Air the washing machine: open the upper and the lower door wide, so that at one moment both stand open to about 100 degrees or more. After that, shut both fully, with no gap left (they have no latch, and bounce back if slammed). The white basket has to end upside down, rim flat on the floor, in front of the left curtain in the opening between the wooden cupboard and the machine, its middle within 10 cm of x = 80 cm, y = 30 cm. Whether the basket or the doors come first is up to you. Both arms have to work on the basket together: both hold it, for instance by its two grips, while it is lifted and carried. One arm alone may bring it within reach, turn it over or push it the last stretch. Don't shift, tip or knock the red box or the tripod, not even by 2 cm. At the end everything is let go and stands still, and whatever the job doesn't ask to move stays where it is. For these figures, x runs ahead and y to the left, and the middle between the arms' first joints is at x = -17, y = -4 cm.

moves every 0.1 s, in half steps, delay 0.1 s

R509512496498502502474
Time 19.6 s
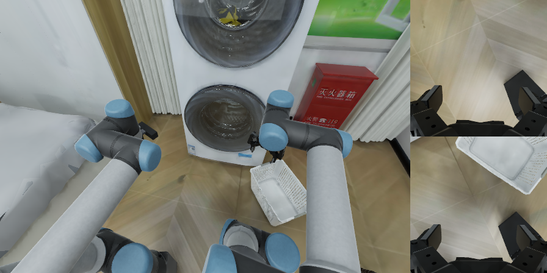C547 R558655363501600500578499437085 L431656355498600499578501437085

R519524494499504504474
R543552484495510507476
R559572478494512510491
R581600469493516514500
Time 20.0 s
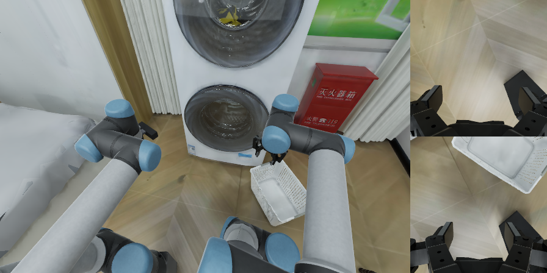C547 R564663361497600498575501433059 L431655355498600499578501437085

R588612465492518518500
R598622461492522518500
R596622462490522519500
R596622462492520518500
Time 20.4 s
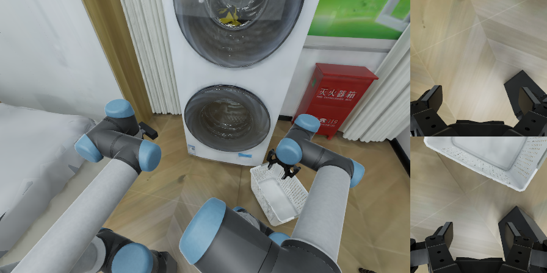C547 R579681356487599495567505426060 L431655355498600499578501437085

R594622464490520521500
R596622464490520519500
R594622464490522519500
R594620462492520518500
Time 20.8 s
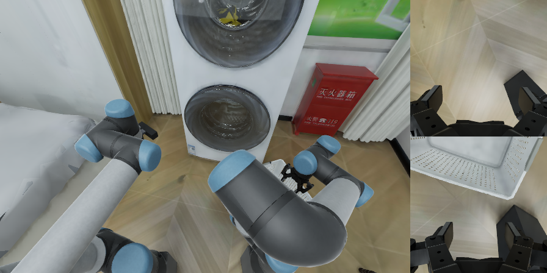C547 R597702349475597492556507417060 L431655355498600499578501437085

R594620462492520520500
R594620462490520521500
R594622462490522519500
R585608466491520516500
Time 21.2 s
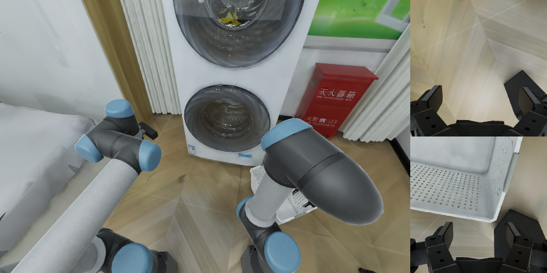C547 R614724343463592491544509411060 L431655355498600499578501437085

R575596468493516514500
R552566478494510512500
R535548484496508509500
R515522493
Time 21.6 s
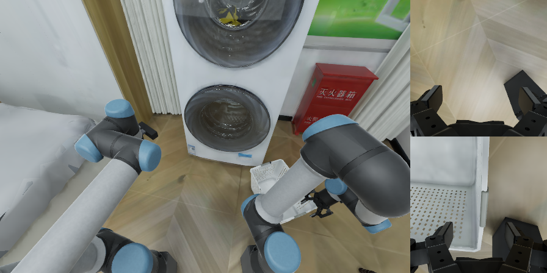C547 R627739338455589491535508406060 L431655355498600499578501437085

R505510497
hold
hold
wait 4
R496508499500500500479
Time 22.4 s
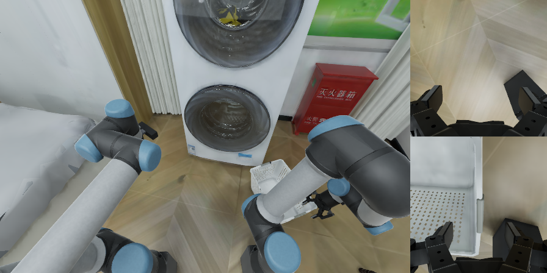C547 R629741338453588491533508406060 L431655355498600499578501437085

R493514497500500500479
R487528497500500500480
R483536496500500500495
R476550495
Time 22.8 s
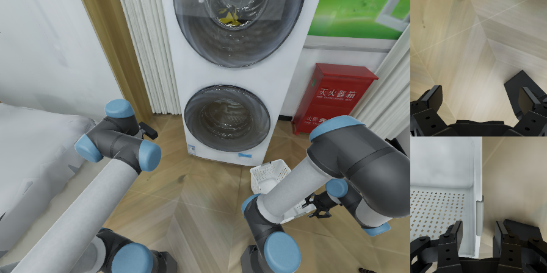C547 R627744337453588491533508406038 L431655355498600499578501437085

R474556494
R474556496
R477550497
R483534498
